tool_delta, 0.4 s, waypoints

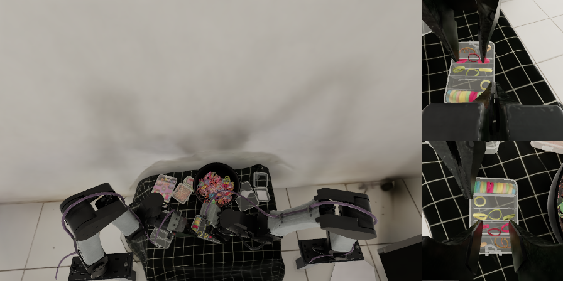R -14 962 237, -76 61 23, 30 1 95, 39. L -74 967 215, 93 25 -28, -28 -1 -96, 1. Camera 993, -1 84 54, 100 2 0

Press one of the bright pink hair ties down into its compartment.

R512497503498503502501 L500500500500500500499
